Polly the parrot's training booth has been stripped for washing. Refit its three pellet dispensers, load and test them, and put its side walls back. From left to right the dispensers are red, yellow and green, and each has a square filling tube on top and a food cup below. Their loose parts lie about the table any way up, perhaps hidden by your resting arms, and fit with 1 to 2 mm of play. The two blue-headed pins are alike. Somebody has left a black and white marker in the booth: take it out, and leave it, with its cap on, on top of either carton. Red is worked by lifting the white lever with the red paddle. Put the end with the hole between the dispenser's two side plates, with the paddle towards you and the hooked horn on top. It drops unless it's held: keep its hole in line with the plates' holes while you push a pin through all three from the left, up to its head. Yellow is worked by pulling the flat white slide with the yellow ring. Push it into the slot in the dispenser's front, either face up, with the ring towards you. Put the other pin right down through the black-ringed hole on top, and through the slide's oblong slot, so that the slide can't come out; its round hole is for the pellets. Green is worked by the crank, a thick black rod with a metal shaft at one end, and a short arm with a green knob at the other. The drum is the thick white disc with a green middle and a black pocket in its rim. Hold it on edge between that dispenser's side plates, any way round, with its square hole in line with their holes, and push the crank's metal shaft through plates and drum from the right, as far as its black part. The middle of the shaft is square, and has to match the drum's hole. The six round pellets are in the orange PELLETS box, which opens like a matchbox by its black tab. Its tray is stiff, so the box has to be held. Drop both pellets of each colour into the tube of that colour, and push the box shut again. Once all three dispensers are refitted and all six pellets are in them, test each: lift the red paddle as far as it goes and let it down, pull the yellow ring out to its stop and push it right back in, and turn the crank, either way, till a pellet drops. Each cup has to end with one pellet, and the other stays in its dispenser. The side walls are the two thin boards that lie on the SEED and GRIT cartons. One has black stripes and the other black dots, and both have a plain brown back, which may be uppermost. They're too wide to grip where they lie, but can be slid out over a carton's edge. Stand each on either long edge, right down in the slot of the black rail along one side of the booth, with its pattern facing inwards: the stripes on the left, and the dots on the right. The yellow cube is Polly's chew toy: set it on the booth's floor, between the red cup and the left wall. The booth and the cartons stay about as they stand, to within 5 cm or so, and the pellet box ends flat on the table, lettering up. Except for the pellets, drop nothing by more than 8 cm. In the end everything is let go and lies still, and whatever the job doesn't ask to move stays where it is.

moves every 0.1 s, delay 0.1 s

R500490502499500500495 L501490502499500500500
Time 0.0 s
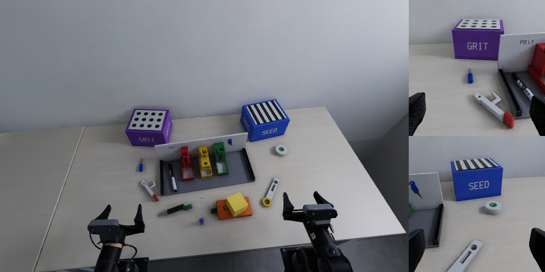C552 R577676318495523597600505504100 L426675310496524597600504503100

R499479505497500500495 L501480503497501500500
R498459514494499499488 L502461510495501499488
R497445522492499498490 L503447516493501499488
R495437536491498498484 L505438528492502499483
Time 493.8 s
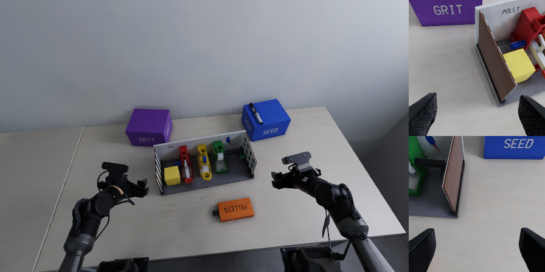C552 R567673337480572567597503525080 L432669333511571570599501484079

R499495502
R499495502
done
